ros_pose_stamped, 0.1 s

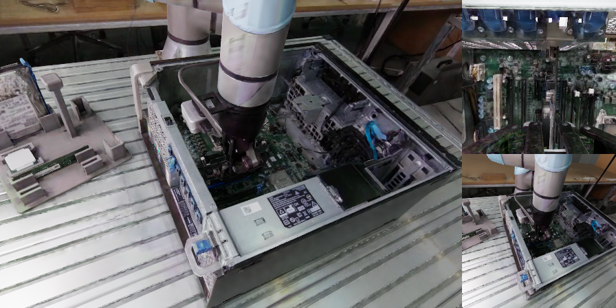R 457 -79 81, 0 4 -100, -100 -3 0, 16. Camera 728 -274 490, -55 38 -75, 42 90 14
pose: {position: {x: 0.4572, y: -0.0788, z: 0.0814}, orientation: {x: -0.718, y: 0.696, z: 0.014, w: 0.016}}
gripper: {position: 0.0157}

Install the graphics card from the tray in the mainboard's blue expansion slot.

pose: {position: {x: 0.4572, y: -0.0789, z: 0.0783}, orientation: {x: -0.718, y: 0.696, z: 0.014, w: 0.016}}
gripper: {position: 0.0000}
